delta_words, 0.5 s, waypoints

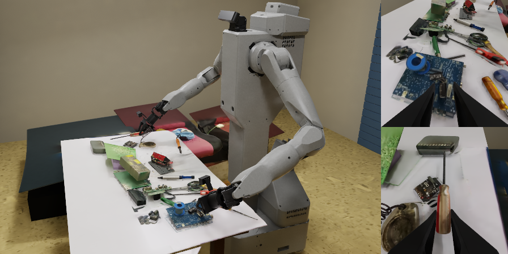R -320 831 2167, -67 68 -30, -41 0 91, 27. L 44 818 1312, -51 57 64, 77 -2 63, 34. Camera 888, 0 34 94, 100 0 0

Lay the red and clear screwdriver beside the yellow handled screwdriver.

R right 4 up 84 near 90 tipnear 1 ccw 20 tipleft 1 close 14 L left 19 up 29 away 76 tipnear 1 cw 7 open 1
